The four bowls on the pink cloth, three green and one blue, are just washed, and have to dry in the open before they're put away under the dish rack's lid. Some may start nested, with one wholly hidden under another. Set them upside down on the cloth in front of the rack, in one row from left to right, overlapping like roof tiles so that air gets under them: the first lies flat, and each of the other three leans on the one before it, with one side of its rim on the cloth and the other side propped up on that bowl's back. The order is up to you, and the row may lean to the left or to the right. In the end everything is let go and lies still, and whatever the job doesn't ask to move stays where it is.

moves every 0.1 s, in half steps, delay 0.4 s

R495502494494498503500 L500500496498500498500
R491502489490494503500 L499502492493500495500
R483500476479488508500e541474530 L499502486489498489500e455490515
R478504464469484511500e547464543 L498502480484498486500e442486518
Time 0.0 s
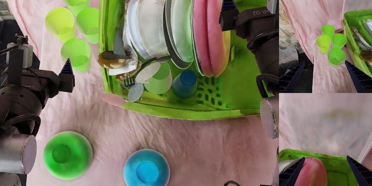C577 R556663344485525596599496516104e574687231 L447698317511558581599500486103e437693210

R473500456463482512500 L499504470476500482500
R467504449457478514500 L499504466471498477500
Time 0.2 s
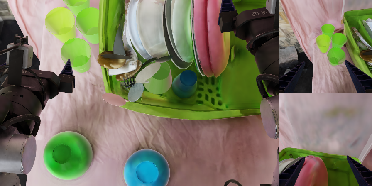C577 R555664343484528595598498518104e575686232 L447699316512559580599499486103e436693210

R467502449455478517500 L497504466471496475500e455480529
R469504449453478517500e539440550 L496506462469496475500e444476522
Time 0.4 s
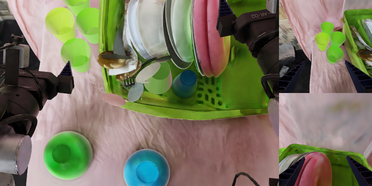C577 R552665340478537590597504523104e578683235 L447699315515562577599493487103e433692211

R467506449453478517500e543440542 L494510458467496477500
R470512447453480513500 L498510460467494477500
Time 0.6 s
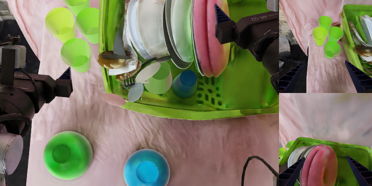C577 R549666334469548582595513529104e581679241 L448700311520568570598484488103e429691214

R465518437455490509500 L500510460466490479500e465480516
R467522431458500504500e543460506 L500510460464488482500e445472508
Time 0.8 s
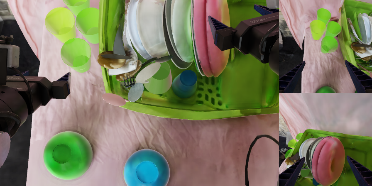C577 R545667328458559569591524534104e583674247 L449701307526573563596473491103e425689217

R469534415463512496500 L499514456465486488500
R470540407467524487500 L503516455463484490500
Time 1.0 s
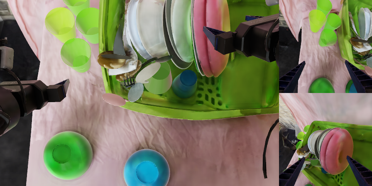C577 R541668322450567555586535536104e588668251 L449702302532578554593464497103e421687219

R467544395468528483500e536468496 L507516453463484494500e444462506
R469546395470530481500e533456507 L505518453464484498500e446460508
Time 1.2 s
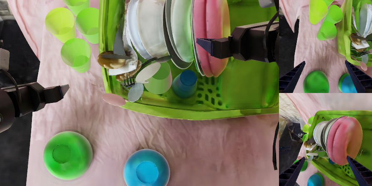C577 R537669316446573542584544531104e590664252 L449703298536581545590457506103e418686221

R465550399472530481500 L507518453462484500500
R464554403474532483500 L507518453462482502500
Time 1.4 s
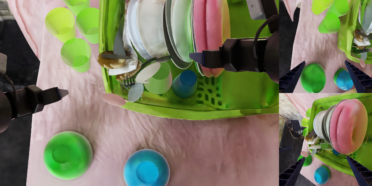C577 R534673307450579536587546518104e594662252 L449704293538585536587454517103e412682221

R459562410476536484500e477476534 L507516451462484506500e464458522
R455568418476540484500e464480538 L507516449461484508500e466456524
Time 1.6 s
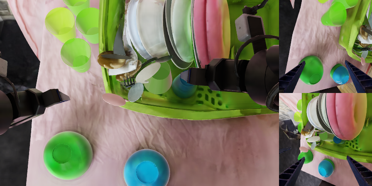C577 R531677296459586531590543501104e597658252 L450706288538589527585455529103e407679222

R452574423476542484500 L507516453463484508500
R448576427478542486500 L507518453463484508500
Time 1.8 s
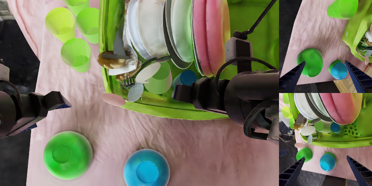C577 R528683286468591526592536485104e597655254 L451707283537591516582460540103e403675223

R448580427478542486500e428516527 L507516453463484508500e486470524
R450580429478544486500e428520520 L506514457465486508500e488472521
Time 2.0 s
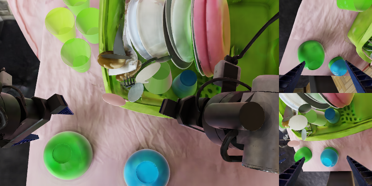C577 R523689277477595522590529467104e594654257 L452709278534594505580468551103e400671226

R455570436481540488500 L505512467472488505500
R462562442483534488500 L503510474478490504500
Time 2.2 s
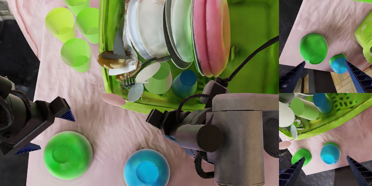C577 R518697270485597517584522450104e588654261 L453711273532595495577477559103e399668228

R476546460487524491500e464506506 L502506482486494503500e489478509
R485530473491516495500e483484514 L503504490492496501500e481470510
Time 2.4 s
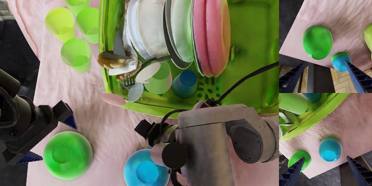C577 R513705262491599511575514435104e581657263 L454712268530594483574488566103e398666230

R495512492498508496500 L498502496
R498504496
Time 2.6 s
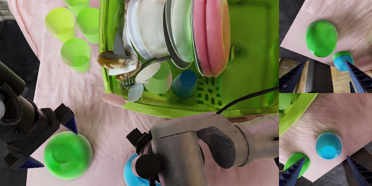C577 R508711256496600505565506424104e574660264 L454713264529593476571495570103e397664232

hold
hold
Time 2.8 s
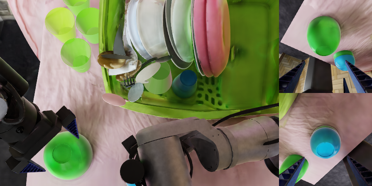C577 R505716252499600501558501419104e571661264 L455714263529592473570499571103e396663233

hold
R500520502 L500522502
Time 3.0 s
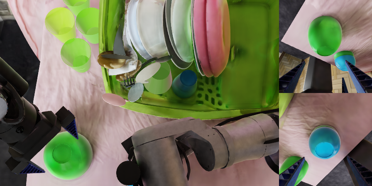C577 R505716251500600500557500418104e570659265 L454714262529591472569500572103e395661233

R498536502500500498500 L500542502
R500540502e501486508 L500546496
R500524500e502470518 L500526496e486476505
R505518506 L500522498e483468510
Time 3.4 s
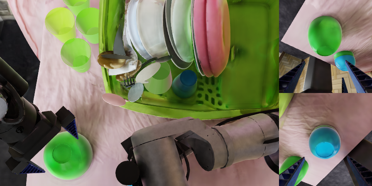C577 R505717251500600501557500418104e570660265 L454715263529592472569500572103e395661233

R502518502502498498500 L494522503
R502518502e497482510 L500522498
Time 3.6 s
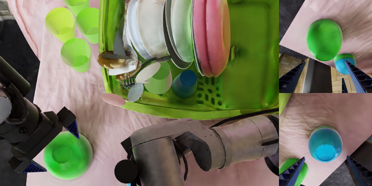C577 R504721251501600500557500418104e570660265 L454719263529592472569500572103e396662232

R500516500e497478512 L500518500
R503512506 L502516498e495484509
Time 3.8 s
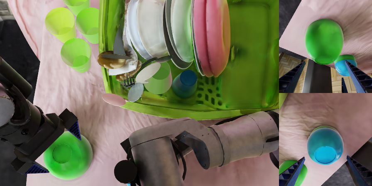C577 R504723252501600500557500418104e570657266 L455721262530591472569499572103e395661232

R502512502 L500516500e493480511
R500510502 L496514500
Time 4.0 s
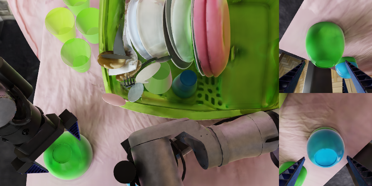C577 R504725252501600501557500418104e570656267 L454724263529591472569500572103e394659232

R500512500e497488506 L498512500
R500510500e495486509 L498512502
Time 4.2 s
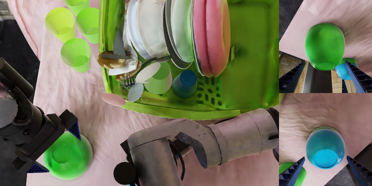C577 R504726252501600501558500418104e570655268 L454725263529592472569500572103e394660232

R502506504 L502508500
L502504498
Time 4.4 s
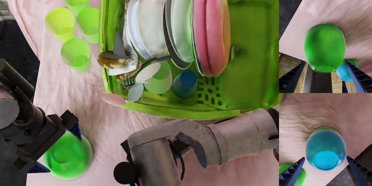C577 R505727252502600501557500418104e570654268 L454727263529591472569500572103e393657233

hold
hold
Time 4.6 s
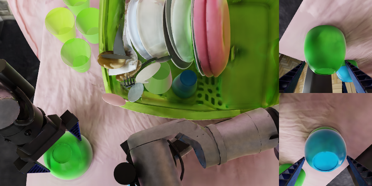C577 R504728252501600501558500418104e570654268 L454728263529591472569500572103e393657233

R500500502500500498460 L502502500500502500460
R500500502500500498460 L502502500500502500460
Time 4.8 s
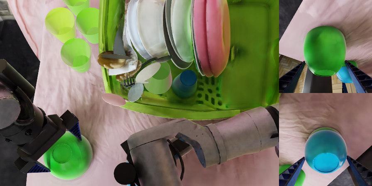C577 R504729252502600501557500418104e570653269 L454728263529591472569500572103e393658233

R500500502500500500460 L500500500500500500460
L500500500500500500460
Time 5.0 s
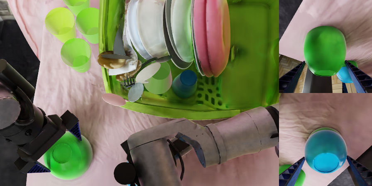C577 R504729252502600501557500418104e570653269 L454728263529591472569500572103e393658233

L500500500500500500460
hold
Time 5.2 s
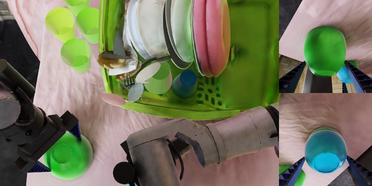C577 R504729252502600501557499418104e569653269 L454728263529591472570500572101e393658233

hold
R504500500 L500496500
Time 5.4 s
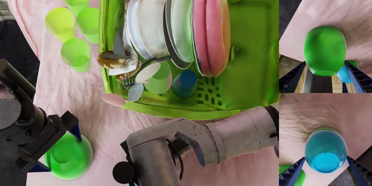C577 R504729252502600501557499418103e569653269 L454728263529591472570500572100e393658233

R506498499 L500492500
R522498502 L500470500
R536496502 L498450500
R559496504 L498426504
R575496504 L498410502e480442518
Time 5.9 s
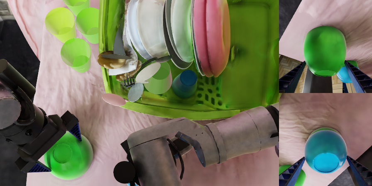C577 R505729252502600501557499418103e570653269 L454728263529591472570500572100e393658233

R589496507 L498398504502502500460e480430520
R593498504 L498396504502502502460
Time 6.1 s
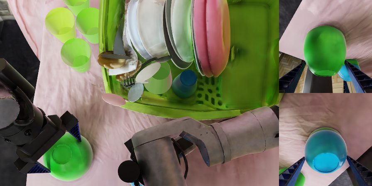C577 R508729253503600501557499418103e573652268 L454725262529591471569500572100e393656234

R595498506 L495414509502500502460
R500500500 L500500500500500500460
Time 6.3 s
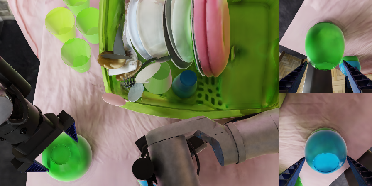C577 R515729253503600501557499418103e580650267 L454717262530591471569500572082e391652235

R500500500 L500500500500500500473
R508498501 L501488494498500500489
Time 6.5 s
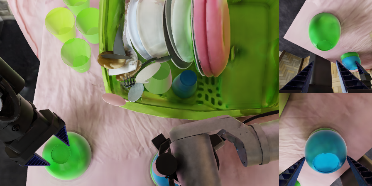C577 R525728254503600501557499418103e590647263 L454707262529591471569501572051e389646236

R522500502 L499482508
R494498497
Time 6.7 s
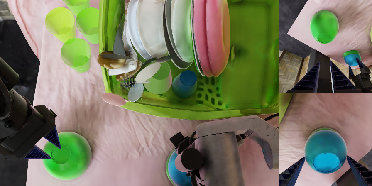C577 R532729255503600501557499418103e597644260 L454701263529591472569500572019e389643238

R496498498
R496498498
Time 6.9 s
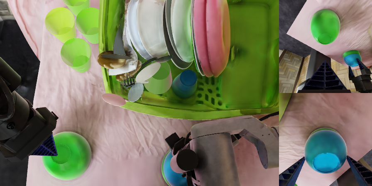C577 R531729255502600501558499418103e596645260 L454701262529591471569501572000e389643237

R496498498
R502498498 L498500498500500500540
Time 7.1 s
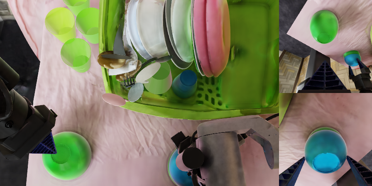C577 R533729255503600501557499418103e598644259 L454700263529591472569500572000e389643238

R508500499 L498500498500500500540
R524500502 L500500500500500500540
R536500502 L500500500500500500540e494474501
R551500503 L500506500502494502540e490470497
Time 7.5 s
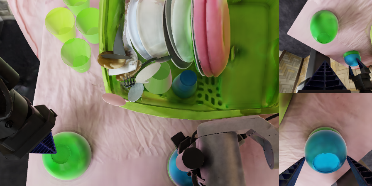C577 R533729255503600501557499418103e598644259 L454700263529591472569500572000e389642238

R559500502 L496514500503490506540
R561496502 L500524498503484506529
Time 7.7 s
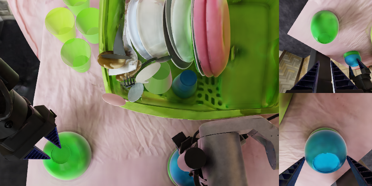C577 R534728255502600501558499418103e600643259 L454700263529591472569500572036e389642238

R557492502 L500530498505480508515
R544482501 L498532496505478510500
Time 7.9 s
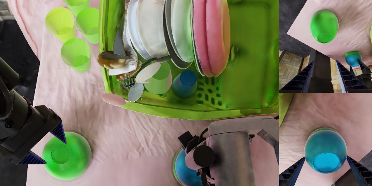C577 R538729256502600501558499418103e603641256 L454700263529592472569500573066e388640238

R536472500 L500532496505476510500
R512466503501498494490 L499532494505476510500
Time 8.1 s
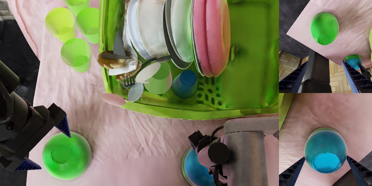C577 R544728256502600501558499418103e608638252 L454702263528592475565501576093e387639237

R494466505501498490490e484504520 L499534494505476510500
R468474501500496484490e449532555 L497532494505478510500
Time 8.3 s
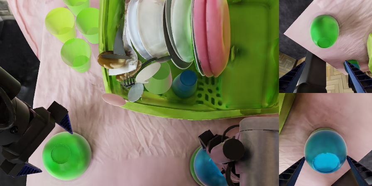C577 R550727256502600500558499418103e612634249 L454705263527594479559501581102e386639235

R454482503500498478490 L497530494505480510500
R434496503501494470490 L499532494505484506500
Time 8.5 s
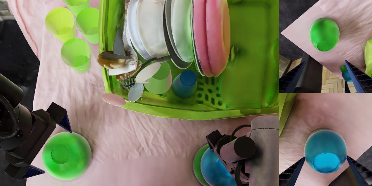C577 R552725256502600500557499418103e614631246 L454707264526595482553501585103e386639234

R428508503500494462490 L501532494502490504500
R430514501498492464490 L503540492
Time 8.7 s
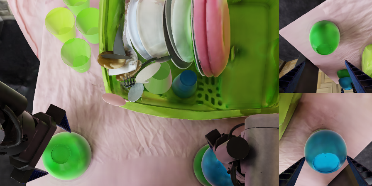C577 R551721256508600500558495418103e610633251 L453711263523597488543501590103e385639232

R440514504500496466490e342500548 L505544493
R458510502501498474490e379480531 L501546494
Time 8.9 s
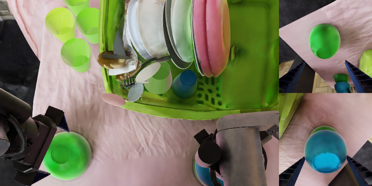C577 R546720256517599500558490419103e600638259 L453714264520598492536500593103e385640231

R471506509502498480490 L500544498
R486504505501500488490 L502534498
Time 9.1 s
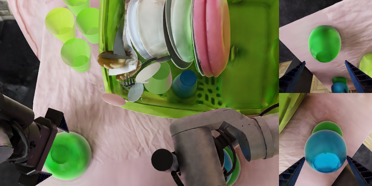C577 R538721255530595500558482421103e583643268 L453718263519598494534500594103e385642230

R494502505e475472509 L502524496
R502500504e485458510 L502514498
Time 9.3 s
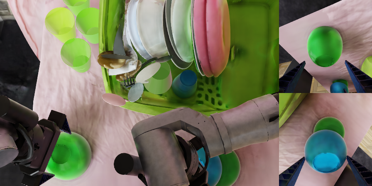C577 R532722255540592500557475422103e568644272 L453722263519598493534500594103e386644230

R503498506 L502510498
R504498504 L502506498
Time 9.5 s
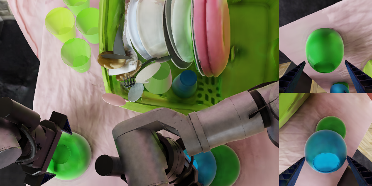C577 R529723255545589501556472422103e561642274 L453726263519598493533500594103e386646230

R502500502e498488502 L500504498
Re496490502
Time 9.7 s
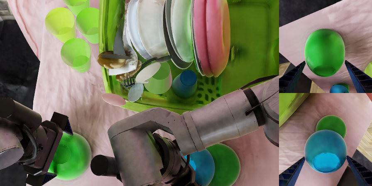C577 R529723255546589500556472422103e558640274 L453728263519598493533500594103e387647230

hold
hold
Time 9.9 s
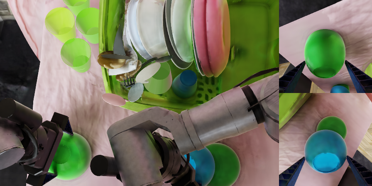C577 R529723256546589501556472422103e558638275 L453728263519598493533500594103e387648229

hold
hold
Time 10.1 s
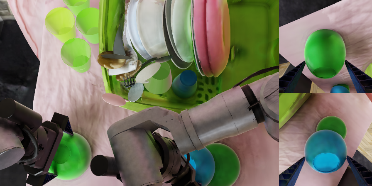C577 R529723256546589501556472422103e557637275 L453729263519598493533500594103e387648229

hold
hold
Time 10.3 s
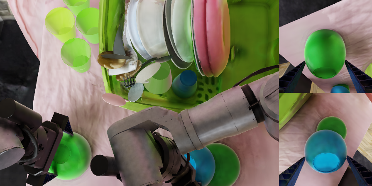C577 R529723256546589501556472422103e557637275 L453729263519598493533500594103e387648229

hold
R498504498 L500500498500498500460
